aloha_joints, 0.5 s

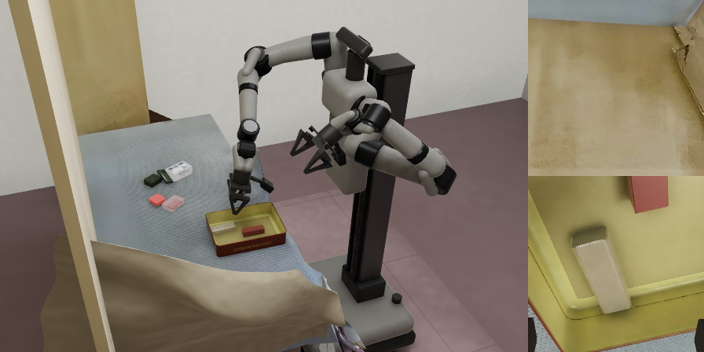R joints -78 18 -90 -94 -27 3 -56, 424 75 104, 26 7 -96, 23 97 13, 76. L joints 52 71 126 -141 5 -66 -67, 279 261 358, 79 0 -62, -3 100 -4, 89. Camera 829 1504 1233, -28 -78 -56, -94 33 0
[0.913, 1.234, 2.204, -2.463, 0.089, -1.160, -1.174, 0.99, -1.359, 0.308, -1.574, -1.637, -0.472, 0.048, -0.981, 0.85]

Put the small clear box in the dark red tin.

[0.913, 1.234, 2.204, -2.463, 0.089, -1.160, -1.174, 0.99, -1.306, 0.369, -1.489, -1.530, -0.078, 0.236, -0.775, 0.86]
